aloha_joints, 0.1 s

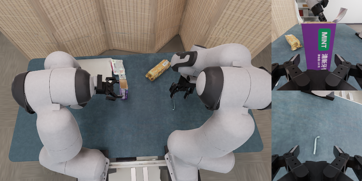R joints -24 11 14 -141 7 119 114, 330 -278 80, -50 25 -83, -1 96 29, 85. L joints -18 21 22 -144 -85 101 119, 397 64 108, 1 -94 -33, -100 -1 -1, 85. Camera -44 -3 1078, 40 -2 -92, -7 -100 -1
[-0.309, 0.367, 0.380, -2.514, -1.483, 1.757, 2.080, 1.00, -0.422, 0.198, 0.238, -2.464, 0.128, 2.076, 1.996, 1.00]

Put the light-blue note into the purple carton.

[-0.309, 0.367, 0.380, -2.514, -1.483, 1.757, 2.080, 1.00, -0.413, 0.246, 0.230, -2.420, 0.092, 2.034, 2.069, 0.99]
